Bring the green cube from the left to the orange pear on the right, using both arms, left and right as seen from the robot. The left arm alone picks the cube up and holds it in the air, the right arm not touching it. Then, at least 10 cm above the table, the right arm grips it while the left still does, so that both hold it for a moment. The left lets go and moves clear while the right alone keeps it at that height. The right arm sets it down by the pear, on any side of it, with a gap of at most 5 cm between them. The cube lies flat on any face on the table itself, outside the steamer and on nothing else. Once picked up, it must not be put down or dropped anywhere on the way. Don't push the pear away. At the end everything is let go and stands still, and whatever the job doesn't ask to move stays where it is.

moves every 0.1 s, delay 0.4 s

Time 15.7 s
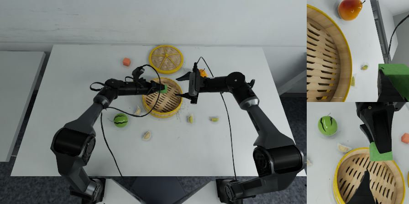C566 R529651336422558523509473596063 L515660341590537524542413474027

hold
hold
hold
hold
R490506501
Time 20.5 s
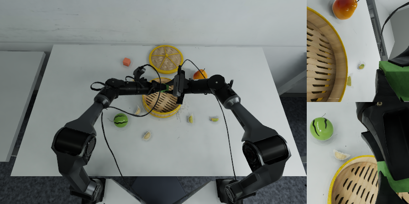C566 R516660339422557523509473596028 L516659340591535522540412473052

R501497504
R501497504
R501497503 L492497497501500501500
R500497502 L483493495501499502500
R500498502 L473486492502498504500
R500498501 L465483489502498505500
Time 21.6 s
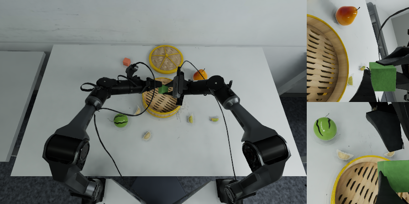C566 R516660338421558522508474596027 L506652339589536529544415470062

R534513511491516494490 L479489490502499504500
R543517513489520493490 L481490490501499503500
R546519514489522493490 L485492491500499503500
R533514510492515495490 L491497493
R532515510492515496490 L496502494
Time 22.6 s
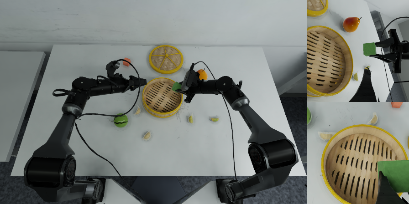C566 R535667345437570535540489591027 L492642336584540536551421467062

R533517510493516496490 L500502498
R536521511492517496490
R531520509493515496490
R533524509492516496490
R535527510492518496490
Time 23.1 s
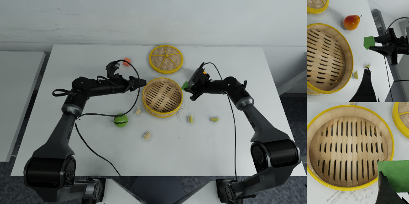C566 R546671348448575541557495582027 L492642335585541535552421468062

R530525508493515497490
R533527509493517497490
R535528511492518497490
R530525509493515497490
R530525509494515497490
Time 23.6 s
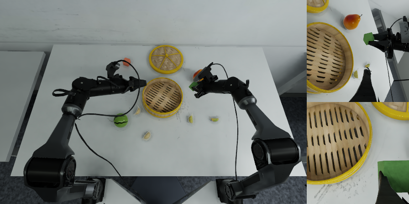C566 R558677352460580545574499567027 L492643335585541534552421468062

R527522510495514497490
R526520511496515497490
R521516509497511498490
R518514508498510498490
R516512508499508498490
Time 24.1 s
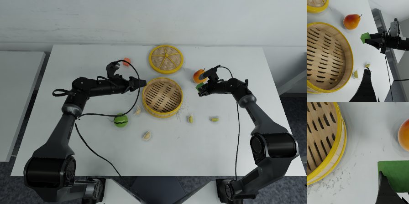C566 R568685355471585544586502551027 L492643335585541534552421468062

R514512507499508498490
R514512507499507498490
R513511506498507498490
R512510506498506498490
R512510506499506498490
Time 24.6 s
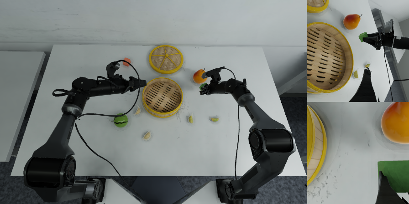C566 R574690357479587545592502538027 L492643335585541534552421468062

R512510505499506498490
R510508504499504498490
R508507503
R506505503
R506504502
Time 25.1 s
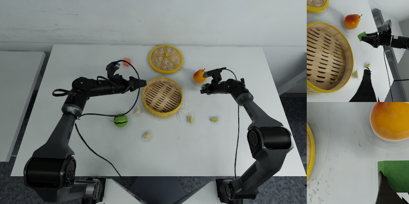C566 R577693359483588545595502532027 L492643335585541534552421468062

R505504502
R505504502
R504504502
R503502502
R502501501
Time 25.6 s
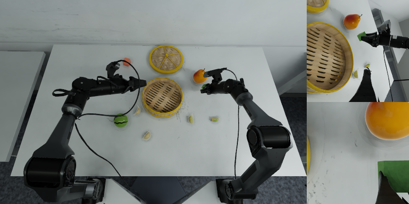C566 R578693359484588545595502530027 L492643335585541534552421468062

hold
hold
hold
hold
R499508503
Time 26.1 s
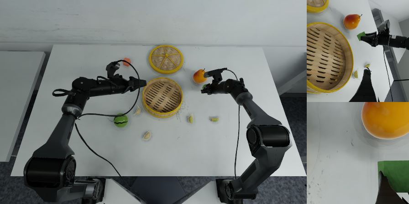C566 R579694359485588544595501530027 L492643335585541534552421468062

R498515506
R497518508
R496515507
R496511505
R496509503501500501490
R496508502
R495509501
R495510499
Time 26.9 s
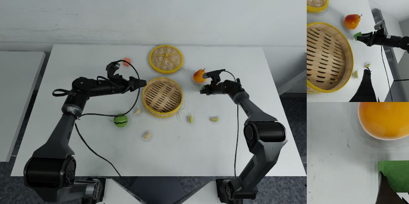C566 R579701361486589544596500529027 L492643335585541534552421468062

R495510497
R496509497
R496508497
R496506496499499501536
R495505496499499501536
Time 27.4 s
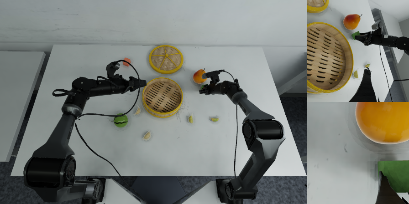C566 R579703363486588546596500528027 L492643335585541534552421468062

R495504496499499500529
R496504496499499500509
R496503496
R497504496
R497503497
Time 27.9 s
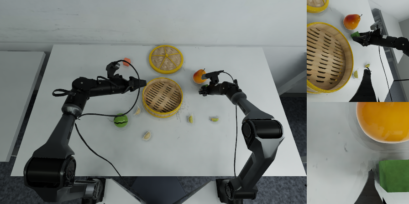C566 R579704363486588546596500528062 L492643335585541534552421468062

R498501498
hold
hold
hold
R501489496
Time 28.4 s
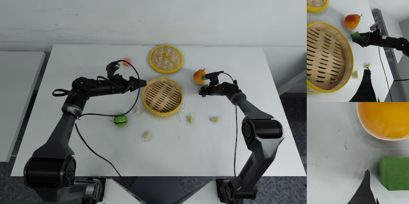C566 R579705362486588545596501529062 L492643335585541534552421468062

R503479492
R505462485
R506448480
R506450480
R508457482
R507474487
R506487492
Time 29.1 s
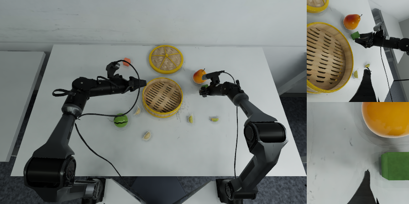C566 R578696359485588545595501530062 L492643335585541534552421468062

R505494496
R505496498
R505495498
R505495498
R504496499
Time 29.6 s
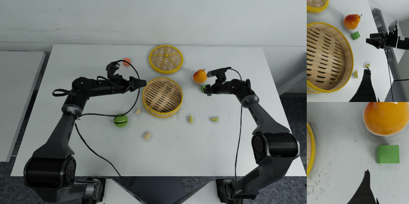C566 R579687355485588545595501530062 L492643335585541534552421468062

R502496500
R501497500
hold
hold
hold
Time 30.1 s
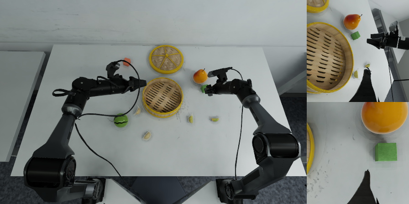C566 R580686354485588545596501529062 L492643335585541534552421468062

hold
hold
hold
hold
hold
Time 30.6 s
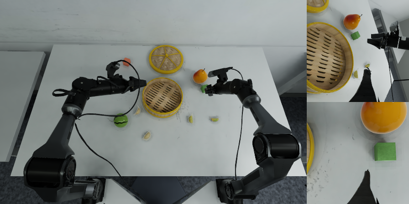C566 R580686354485588545596501529062 L492643335585541534552421468062

hold
hold
hold
hold
hold
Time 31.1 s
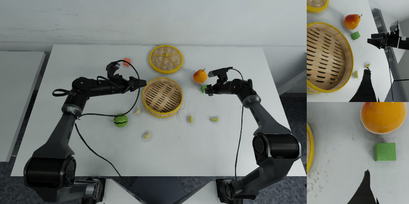C566 R580685354485588545596501529062 L492643335585541534552421468062

hold
hold
hold
hold
hold
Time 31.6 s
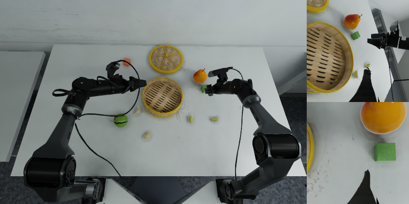C566 R580685354485588545596501529062 L492643335585541534552421468062

done
